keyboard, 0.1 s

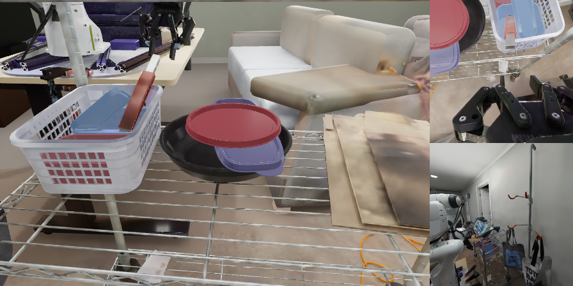R -129 141 695, -13 86 -49, -98 -4 20, 49. Camera 285, 0 49 87, 100 -1 0

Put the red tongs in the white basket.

> f1 x1
